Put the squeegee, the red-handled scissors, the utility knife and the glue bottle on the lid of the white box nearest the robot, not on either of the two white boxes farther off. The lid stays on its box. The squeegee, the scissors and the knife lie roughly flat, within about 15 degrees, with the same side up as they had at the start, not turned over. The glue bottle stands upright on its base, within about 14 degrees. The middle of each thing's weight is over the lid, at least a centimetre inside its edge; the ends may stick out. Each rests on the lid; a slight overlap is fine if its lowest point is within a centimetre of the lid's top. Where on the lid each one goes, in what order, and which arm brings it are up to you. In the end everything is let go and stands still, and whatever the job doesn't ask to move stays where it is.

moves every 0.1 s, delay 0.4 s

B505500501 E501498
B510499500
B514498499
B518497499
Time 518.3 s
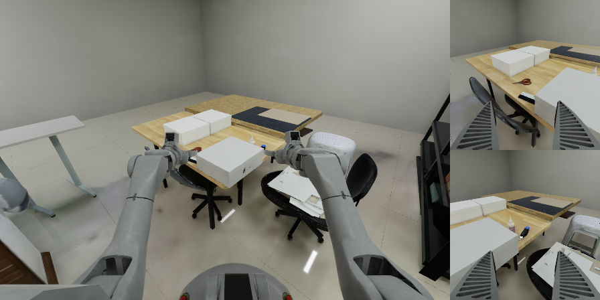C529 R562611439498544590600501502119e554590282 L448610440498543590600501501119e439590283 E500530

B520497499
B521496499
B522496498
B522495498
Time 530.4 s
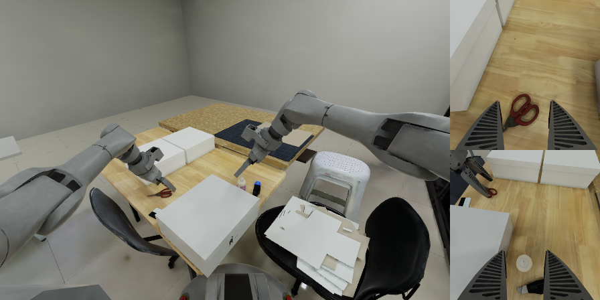C530 R516624418454585525550501587075e583551320 L427649422520591537588500453095e411550311 E500530

R500509499 L499502500
R500509499 L499503500
R501509499 L499503499500500501500
R501507499 L499502500
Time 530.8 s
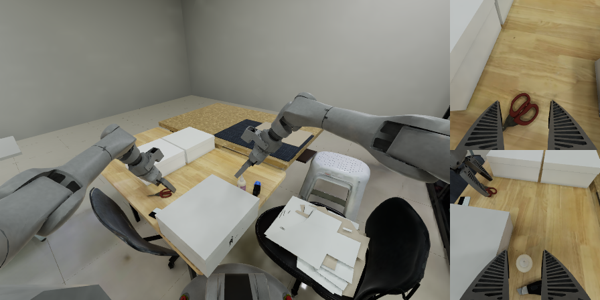C530 R515626418454585526549500587066e583552320 L427650421520591537588499453095e411551311 E500530

R501508499 L499502500
R500509499 L498503499
R500510499 L498503499
R500509499 L498503500
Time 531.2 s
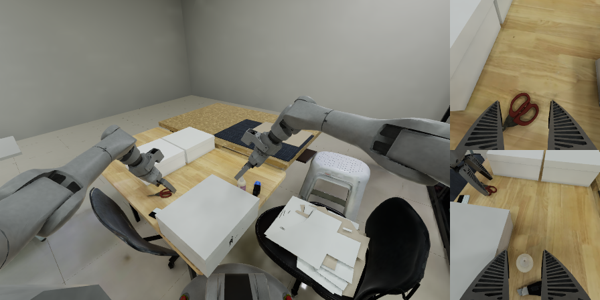C530 R515628417454585526549500587066e583553319 L428651421520591537588500453095e411551311 E500530

R501509499 L498503500
R501509499 L498503500
R501510499 L498503500
R500510499 L498503500
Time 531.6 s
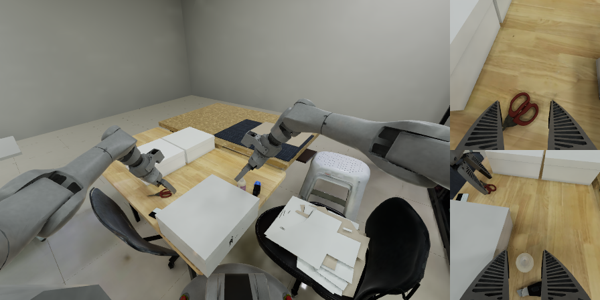C530 R515630417454585526549500587066e583554319 L428651421520591537588500453095e411551311 E500530

R500509499 L499503500
R500508499 L499503500
R500509499 L498503500
R501510499 L498503500
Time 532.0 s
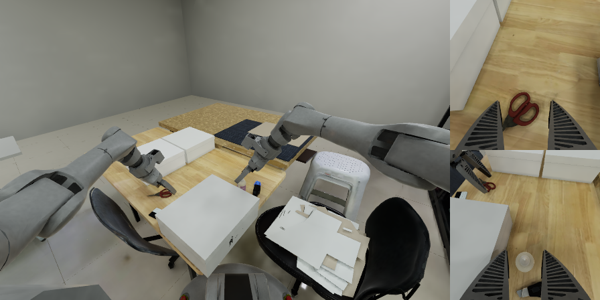C530 R516633417454585526549500587066e582555318 L427652421520591537588500453095e411551311 E500530

R501510499 L498502500
R500509500 L499502500
R500509500 L499503500
R500509499 L498503500
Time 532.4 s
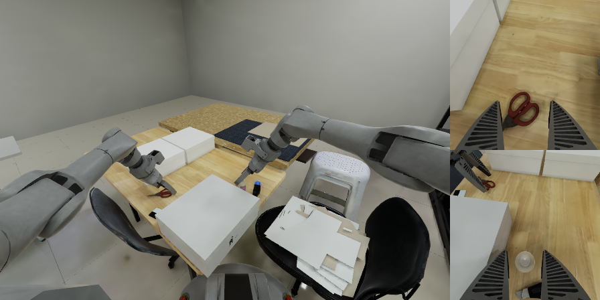C530 R515635417454585526549500587066e582556318 L428653421520591537588500453095e411552311 E500530

R500507499 L498502500
R500507499 L498501501
R501508499
R501510499 L499500501
